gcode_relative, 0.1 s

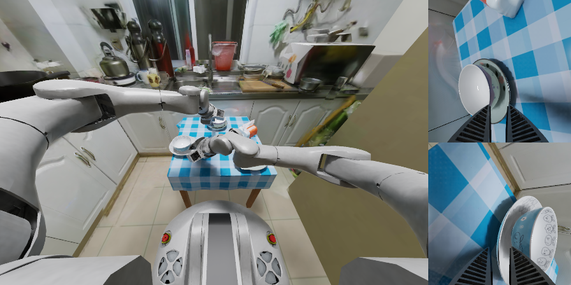R 514 148 33, 52 51 -69, 48 49 73, 26. L 710 35 100, 64 -17 -75, -72 19 -66, 23. Base. Head 0 42. Camera 41 25 535, 74 0 -67, 0 -100 1

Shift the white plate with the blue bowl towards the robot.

T1 G91 G1 X-1.0 Y1.1 Z-2.6 A-0.1 B0.3 C0.4 S0.0
T2 G91 G1 X0.0 Y0.0 Z0.0 A0.0 B0.0 C0.0 S23.5
